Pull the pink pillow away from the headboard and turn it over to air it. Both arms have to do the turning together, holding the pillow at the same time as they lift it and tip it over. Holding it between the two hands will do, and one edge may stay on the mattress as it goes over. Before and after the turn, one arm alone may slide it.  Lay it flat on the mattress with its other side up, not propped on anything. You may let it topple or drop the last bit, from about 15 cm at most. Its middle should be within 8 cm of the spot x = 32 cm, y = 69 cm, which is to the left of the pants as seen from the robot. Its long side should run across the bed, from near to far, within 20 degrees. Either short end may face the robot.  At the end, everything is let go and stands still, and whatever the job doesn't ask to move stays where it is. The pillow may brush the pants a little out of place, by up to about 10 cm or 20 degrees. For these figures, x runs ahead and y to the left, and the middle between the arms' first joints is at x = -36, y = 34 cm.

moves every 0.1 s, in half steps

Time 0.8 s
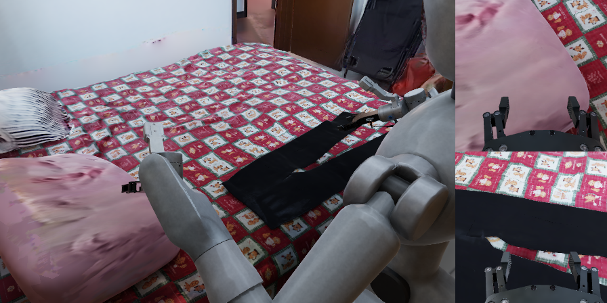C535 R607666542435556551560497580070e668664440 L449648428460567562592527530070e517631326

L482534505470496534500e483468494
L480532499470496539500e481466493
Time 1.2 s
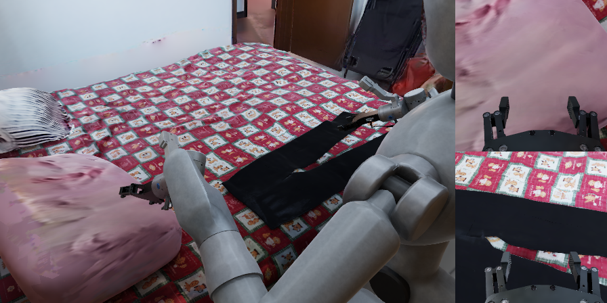C535 R607666542435556551560497580070e668664440 L444654427439564546578557524070e513624324

L488512488471500541500e484460492
L491506482473502542500e487460491
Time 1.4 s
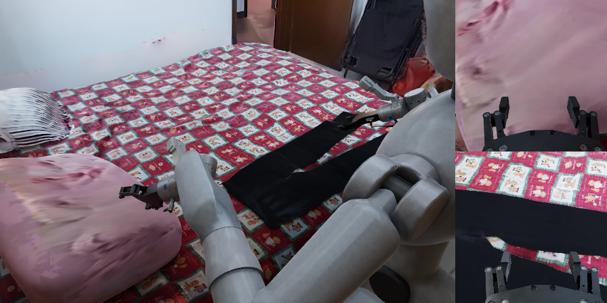C535 R607666542435556551560497580070e668664440 L442655425429559540569570518070e512620324

L496502480474504543500e489460490
L502498479477504542500e491460491
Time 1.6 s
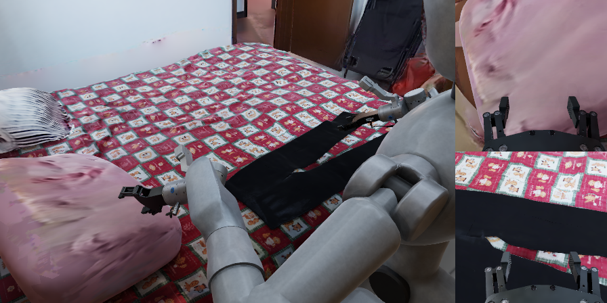C535 R607666542435556551560497580070e668664440 L441655423421550536557582511070e511616323

L506494478479504539500e490462493
L511492478481506535500e492464494
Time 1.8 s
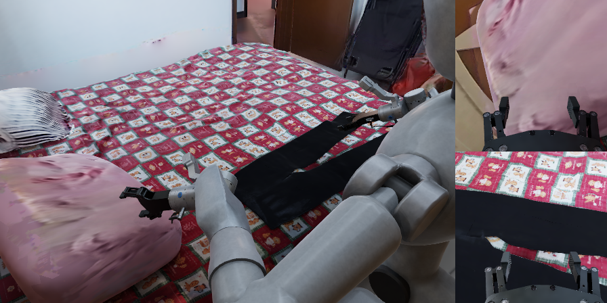C535 R607666542435556551560497580070e668664440 L442655421416543534548588506070e510613322

L511488481482506531500e495468493
L513490482484506528500e496472494
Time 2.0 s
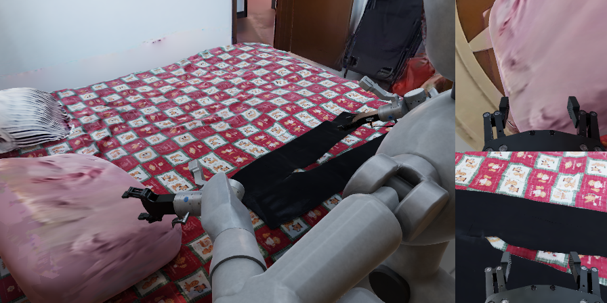C535 R607666542435556551560497580070e668664440 L443653419412533533535594498070e509610321

L512488484489506523500e498474495
L512490486490506520500e498478495
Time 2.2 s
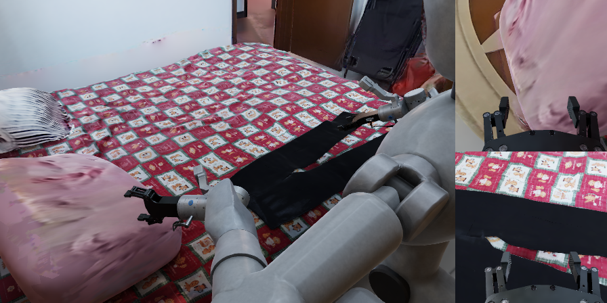C535 R607666542435556551560497580070e668664440 L444652417410527534527596494070e509607321

L510494489493504514500e500484496
L507496495496502507500e499492497
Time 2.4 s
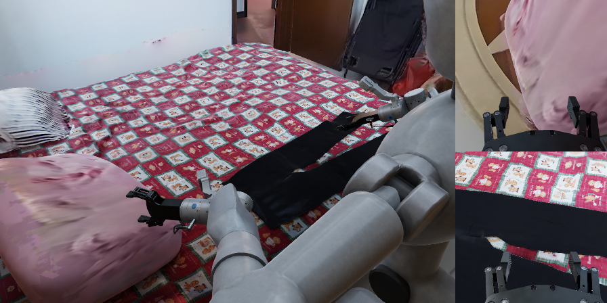C535 R607666542435556551560497580070e668664440 L445652416409524534523597492070e509606320

L504496497e500496500
hold
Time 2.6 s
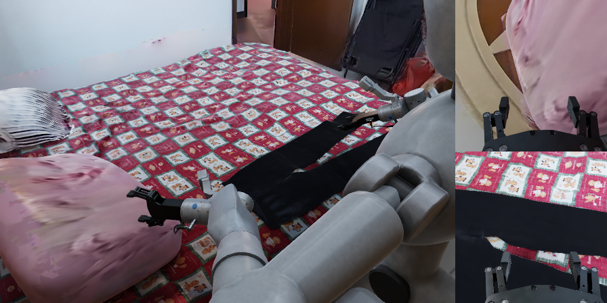C535 R607666542435556551560497580070e668664440 L445651416409524534522597492070e509606320

hold
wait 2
R477508482494500508500 L496512485498502504500
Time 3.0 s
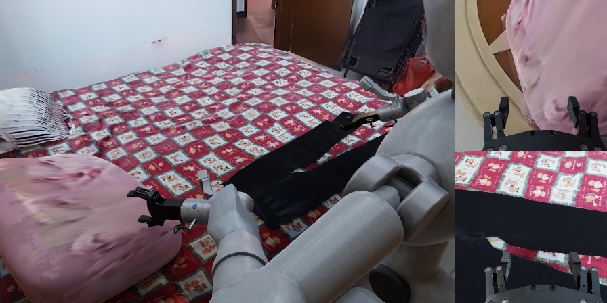C535 R606666542435556551561498580070e667664439 L445651416409523535522597492070e509605320

R456518463488500516500 L493526468496506507500
R441524451485498522500 L489540454493506505500
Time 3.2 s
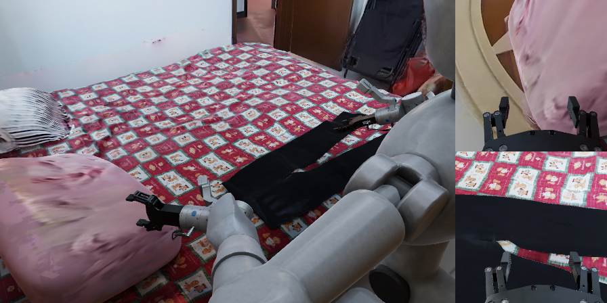C535 R603667539432554549560504580070e664665437 L445652414409521537519598492070e509603319

R462516468489500513500e491502473 L493530465494502504500
R464516469489500513500e497500474 L493528468494502504500
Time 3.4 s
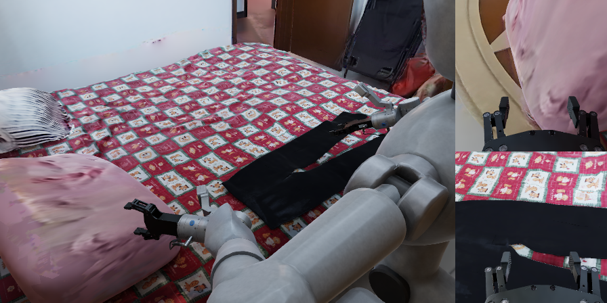C535 R597669535428552547560512579070e662665433 L444656410409520537517598489070e510600319

R457522461488498516500 L493532465496506505500
R444526450484498519500 L489540454493506505500
